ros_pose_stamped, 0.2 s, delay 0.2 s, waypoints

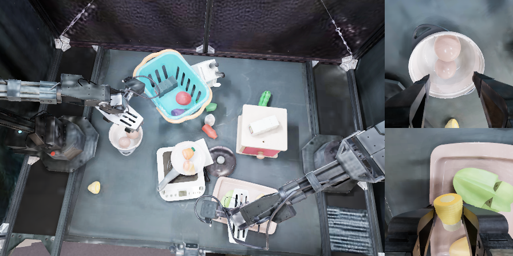R -205 -132 31, 0 1 -100, 100 -10 0, 26. L 50 249 107, 3 -4 -100, -43 -90 3, 51. Camera -234 21 923, 34 1 -94, 7 -100 2
right_pose: {position: {x: -0.2047, y: -0.1322, z: 0.0312}, orientation: {x: -0.742, y: -0.671, z: -0.003, w: 0.002}}
right_gripper: {position: 0.0264}
left_pose: {position: {x: 0.0496, y: 0.2494, z: 0.1069}, orientation: {x: 0.975, y: -0.223, z: 0.018, w: 0.018}}
left_gripper: {position: 0.0506}

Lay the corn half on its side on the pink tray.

right_pose: {position: {x: -0.2018, y: -0.1378, z: 0.0272}, orientation: {x: -0.745, y: -0.667, z: -0.003, w: 0.001}}
right_gripper: {position: 0.0000}
left_pose: {position: {x: 0.0496, y: 0.2507, z: 0.1037}, orientation: {x: 0.974, y: -0.224, z: 0.018, w: 0.013}}
left_gripper: {position: 0.0511}
